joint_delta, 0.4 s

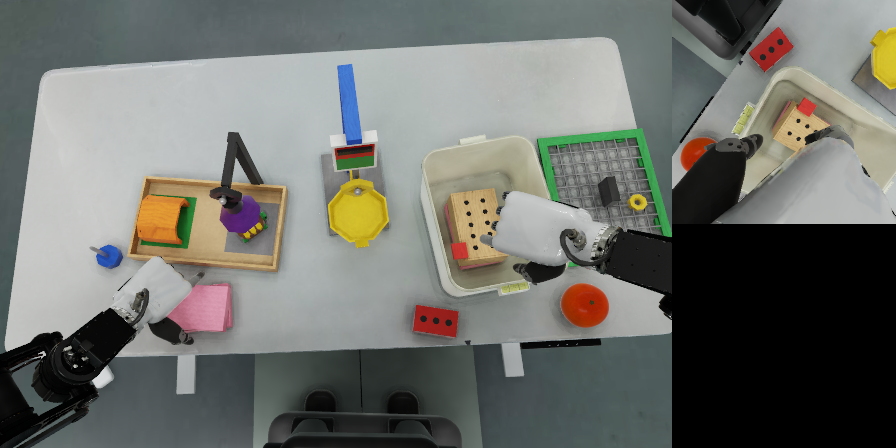R joints 108 -66 -39 108 -115 -9 19, 341 -214 131, 3 14 -99, 75 65 11, 39, tips 31 95 226, 41 153 226, 11 109 168, -6 123 161, -22 138 155. L joints -39 70 -6 -116 124 -9 17, 282 307 -11, -1 1 -100, 99 -11 -1, 92, tips -67 62 228, -74 178 214, -16 105 170, 1 120 164, 17 134 159. Camera 160 -10 869, 29 5 -96, 1 -100 -5

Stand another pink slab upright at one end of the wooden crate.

R500500500500500500500501t500500500l500500500 L510482507517509510507499t500500500i501500501m500500500
